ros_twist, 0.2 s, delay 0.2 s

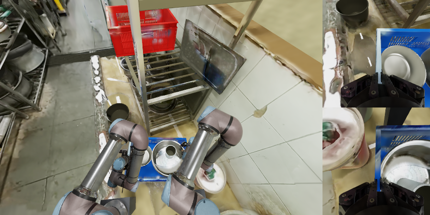R 327 -333 192, -20 -1 -98, 7 100 -3, 9. L 368 231 186, 31 -3 -95, -8 -100 0, 10. Camera 133 -8 1432, 53 -8 -85, -8 -100 4

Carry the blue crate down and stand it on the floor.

right_twist: {linear: {x: 0.001, y: 0.002, z: -0.002}, angular: {x: 0.00, y: 0.00, z: 0.00}}
right_gripper: {position: 0.000}
left_twist: {linear: {x: 0.001, y: -0.001, z: -0.001}, angular: {x: 0.00, y: 0.00, z: 0.00}}
left_gripper: {position: 0.000}
